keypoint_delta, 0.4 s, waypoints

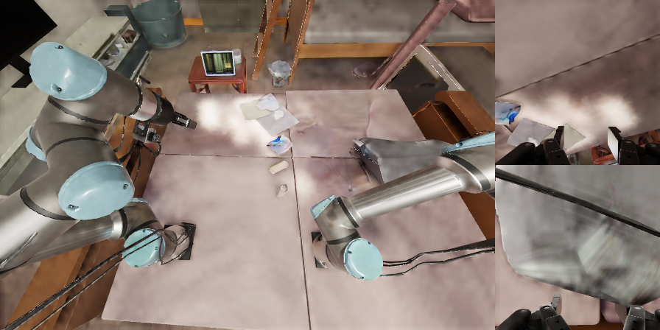R 1056 676 340, -8 100 5, 3 -5 100, 68. L -228 390 355, 14 87 48, -91 -7 40, 56. Camera 766, -2 91 42, 100 2 0

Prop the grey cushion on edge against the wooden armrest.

R488497502505501496504500505 L531510506505498506508501492
